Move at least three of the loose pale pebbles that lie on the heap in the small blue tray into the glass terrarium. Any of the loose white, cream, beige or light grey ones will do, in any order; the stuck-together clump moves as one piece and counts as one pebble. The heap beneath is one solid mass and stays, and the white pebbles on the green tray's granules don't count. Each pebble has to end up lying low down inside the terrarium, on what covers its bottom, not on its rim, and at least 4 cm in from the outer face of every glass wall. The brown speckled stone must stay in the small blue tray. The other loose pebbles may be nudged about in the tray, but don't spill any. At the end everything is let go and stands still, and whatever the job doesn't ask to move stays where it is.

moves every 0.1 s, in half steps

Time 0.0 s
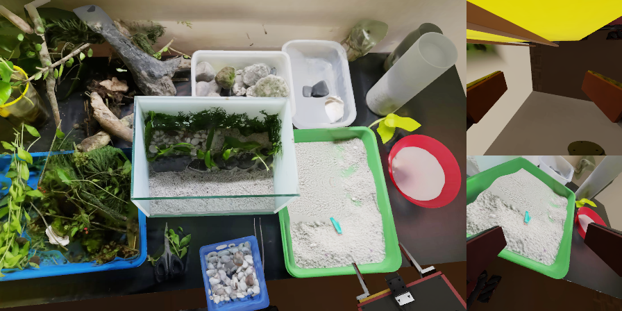C570 R589669255493561579583460538092e630658137 L362601219497596529510529405091e312586185

R486492499490500503460
R474480498482502504460
R460466498477504506460
R452464498471504507460
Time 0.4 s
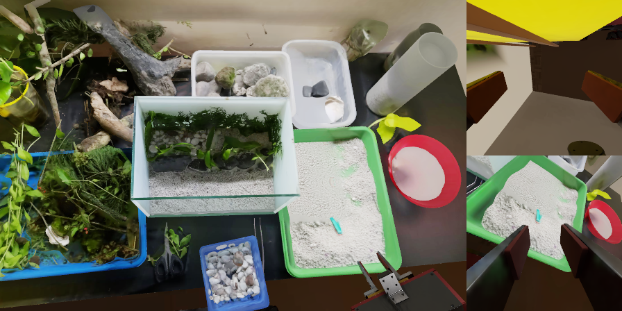C570 R582666252492574567585470543027e621662153 L362601219497596529509529405091e312586186

R450462499471504507479
R450460499471506507493
R450460499469506507500
R450462497469506505500
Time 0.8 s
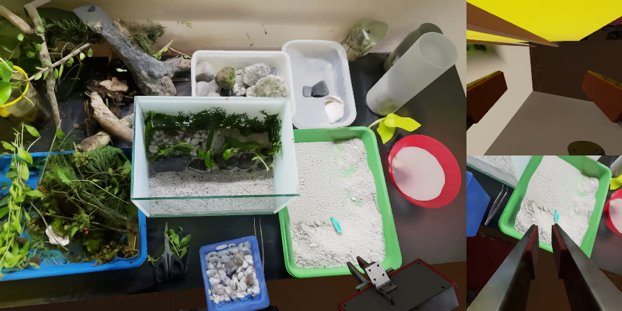C570 R570659250489588547588486546014e603661184 L362601219497596529509529405091e312586186

R450462497469506505500
R450462497469506505500
R450462497469506505500
R450464497467506505500
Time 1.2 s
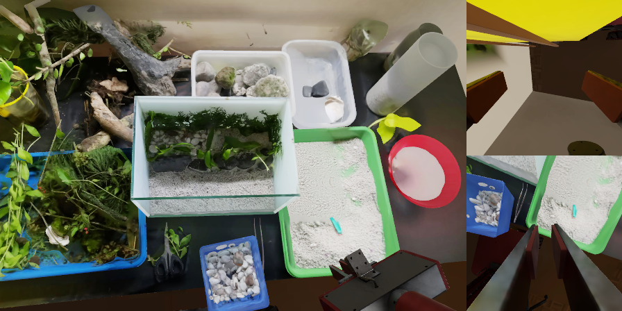C570 R559652249487596524590501544014e587652205 L362601219497596529509529405091e312586186

R450464495468506503500
R450464495470508503500
R456470498472508503500
R462474498476506502500
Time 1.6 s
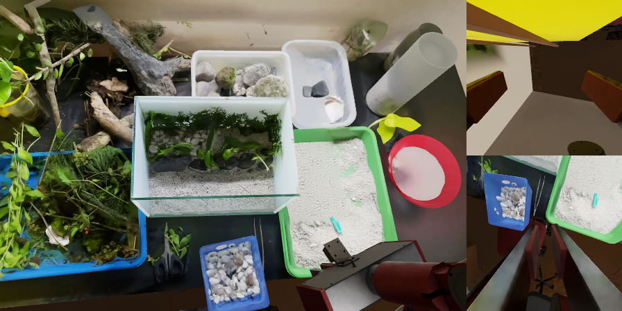C570 R548645247486599501591513538014e575643216 L362601219497596529509529405091e312586186

R482484500488502501500
R500494502
R504500502
R504500504
R504500504
R504500502
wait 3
R493504505498502502500e492500497
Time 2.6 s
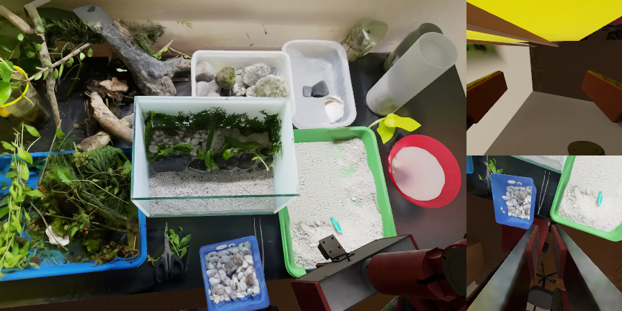C570 R546644247485599498592515537014e571640217 L362601219497596529509529405091e312586186

R472520516491508505500e473504487
R450544521481512508500e450506475
R430570520473512510500e433506464
R419592508469512505500e422504455
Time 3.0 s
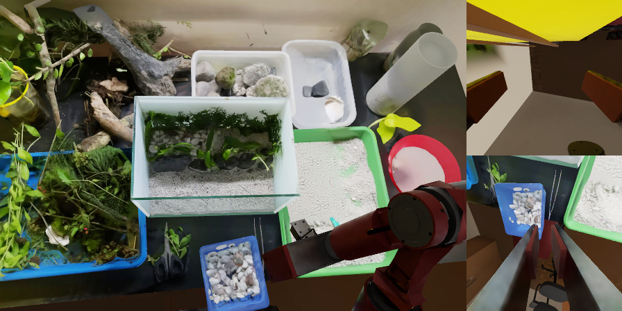C570 R535655252479597484594524525014e561641212 L362601219497596529509529405091e312586186

R414606492468508501500e418500450
R414612470468500499500e422496449
R422604455472496495500e432494451
R438580452478494496500e447492461
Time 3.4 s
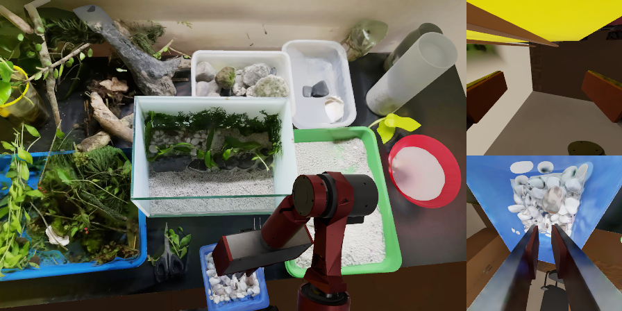C570 R518678245481591464594527519014e546640202 L362601219497596529509529405091e312586186

R463548466486494497500e470494477
R485516487e489498491
hold
hold
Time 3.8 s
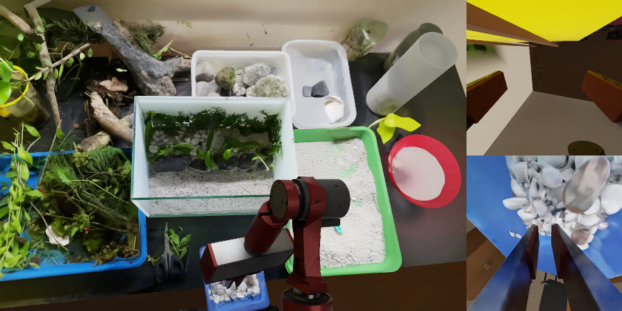C570 R515682242483590459594527520014e543640199 L362601219497596529509529405091e312586186

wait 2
R496502500
R494504501
R494504501
R496504500
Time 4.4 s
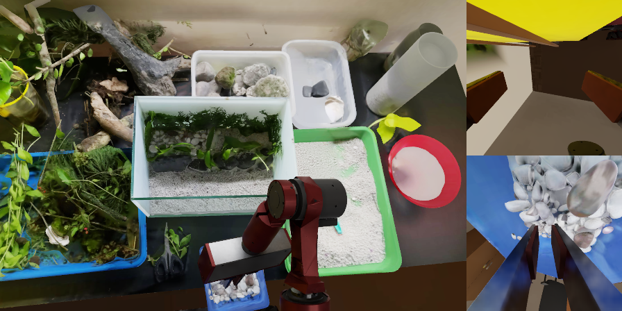C570 R514683242483590459594527520014e542640199 L362601219497596529509529405091e312586186

R498504500
R500504500
R498504498
R498504498
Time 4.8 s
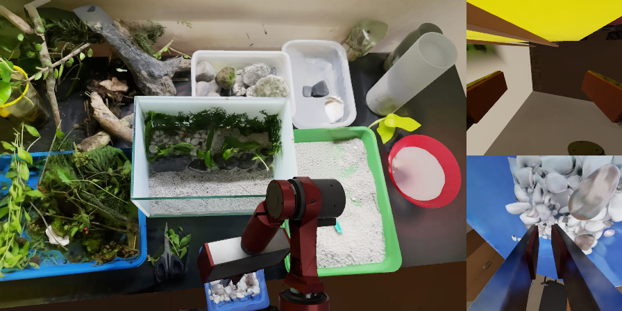C570 R513683242483590460594527520014e542640199 L362601219497596529509529405091e312586186

R498504498
R498504498
R500506498
R500504498
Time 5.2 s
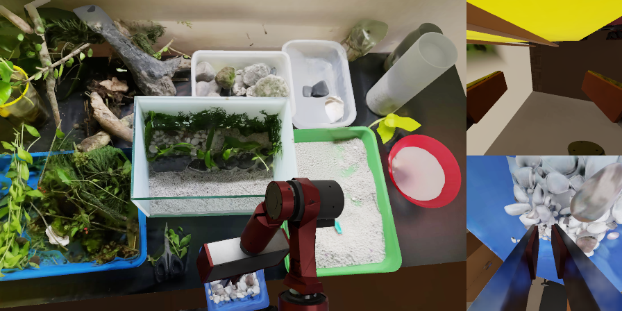C570 R513684242483590460594527520014e542640199 L362601219497596529509529405091e312586186

R500504500
R500504500
R500504500
R500504500
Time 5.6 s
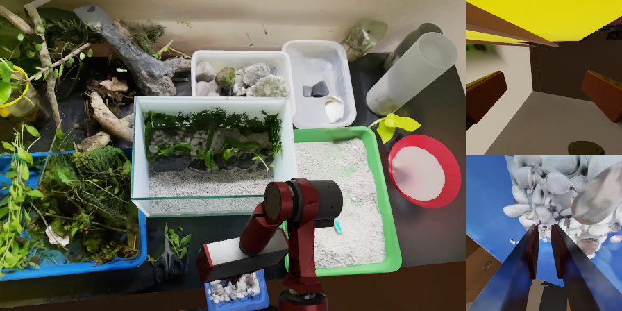C570 R513685242483590460594527520014e542640199 L362601219497596529509529405091e312586186

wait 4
R500502498
R500504498
R498504498
R498504498
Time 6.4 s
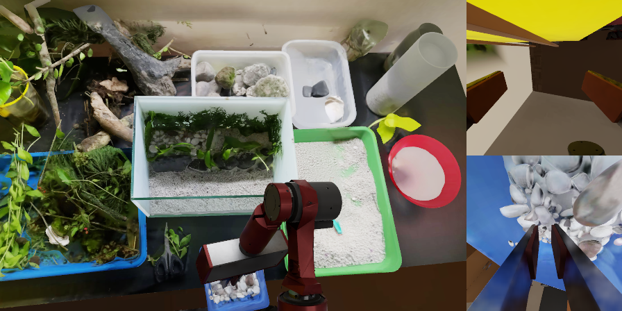C570 R513686242483590460594527520014e542640198 L362601219497596529509529405091e312586186

R498504498
R498504498
hold
R500504498
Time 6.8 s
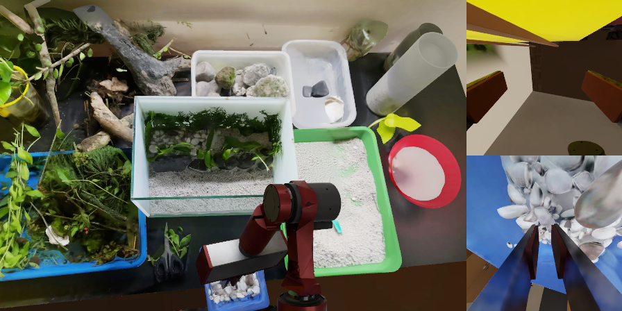C570 R513686242483590460594527520014e542641198 L362601219497596529509529405091e312586186

R500504498
R498504498
R498504498
R500504498
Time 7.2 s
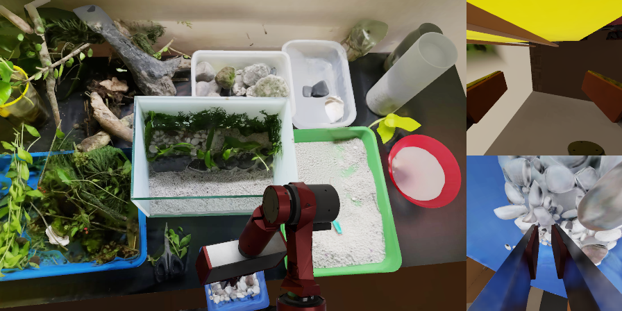C570 R513687241483590460594527520014e542641197 L362601219497596529509529405091e312586186

R500504500
R498504500
R500504498
R500504500
